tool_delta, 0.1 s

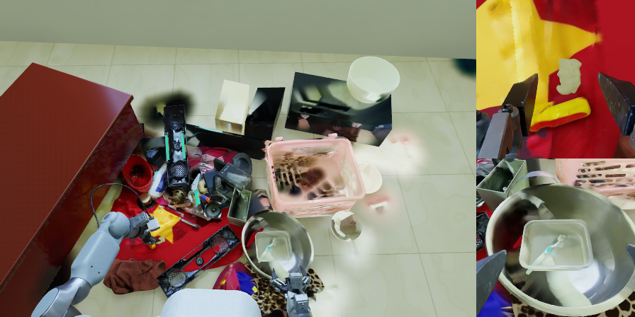R 195 1308 250, -7 58 82, 100 0 8, 101. L -351 1470 418, 31 94 15, 44 0 -90, 53. Camera 1543, 1 88 48, 100 -1 0

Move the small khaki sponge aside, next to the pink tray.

L493504519499500503499
